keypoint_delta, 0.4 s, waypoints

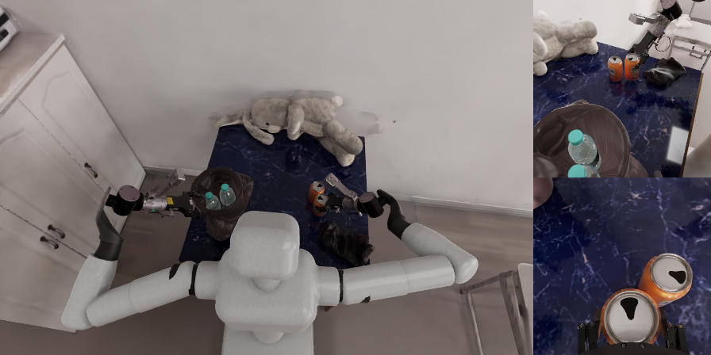R 230 1144 600, -54 72 43, 62 0 78, 65. L -246 938 483, 71 65 27, 36 0 -93, 69. Camera 1263, -1 84 54, 100 1 0

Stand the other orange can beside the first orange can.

R502518500504500505496500495 L500501499502498496498499504
